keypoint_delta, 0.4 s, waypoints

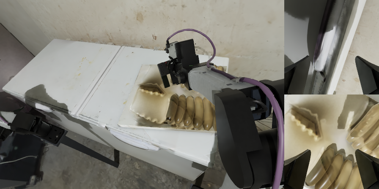R 48 513 433, -23 65 72, 95 1 30, 86. L -893 686 428, -20 41 89, -11 -91 40, 87. Camera 980, -16 81 57, 98 19 0

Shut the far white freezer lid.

done
